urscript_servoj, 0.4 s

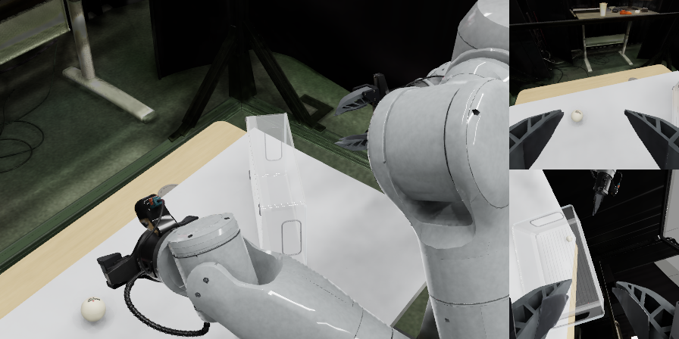R joints -111 -45 82 -92 -54 -59 -20, 326 -153 167, 42 91 -2, 32 -13 94, 56. L joints 119 -77 -123 -133 1 48 -47, 358 309 214, 78 -21 -59, -26 -96 -1, 79. Camera -180 710 931, 48 -58 -66, -77 -63 0
servoj([-1.9442, -0.7834, 1.4334, -1.6133, -0.9386, -1.0343, -0.3479]) # right
rq_move(73) # right
servoj([2.0703, -1.3428, -2.1481, -2.3140, 0.0097, 0.8410, -0.8148]) # left
rq_move(0) # left

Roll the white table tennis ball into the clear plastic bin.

servoj([-1.8413, -0.7861, 1.3327, -1.5672, -1.1709, -1.0300, -0.5302]) # right
rq_move(78) # right
